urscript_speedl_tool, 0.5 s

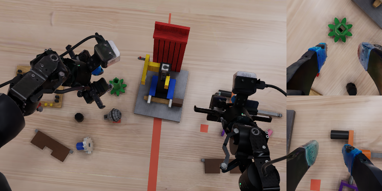R 194 840 290, -1 72 69, 99 11 -11, 31. L -91 829 329, 44 87 24, 50 -1 -86, 39. Camera 909, 0 94 33, 100 0 0

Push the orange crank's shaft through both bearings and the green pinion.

speedl(in_tool([-0.010, 0.024, 0.013, -0.16, 0.05, -0.02]), a=5) # right
rq_move(86) # right
speedl(in_tool([0.002, 0.000, 0.000, 0.01, 0.01, -0.01]), a=5) # left
rq_move(147) # left
